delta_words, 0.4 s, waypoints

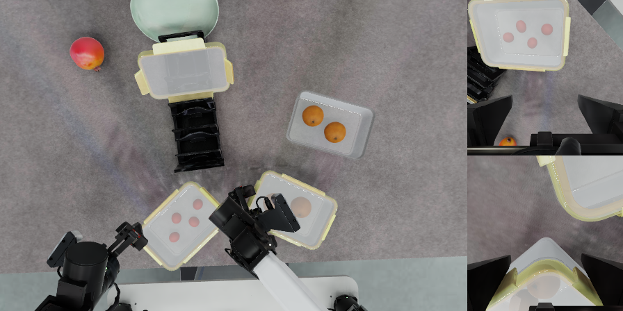R 51 815 -176, 12 99 7, -39 -2 92, 92. L -232 680 -207, 6 97 23, -71 21 -67, 92. Camera 856, 0 100 -4, 100 0 0

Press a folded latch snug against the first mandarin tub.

R right 5 away 1 tipright 1 open 1 L up 1 tipaway 0 open 1
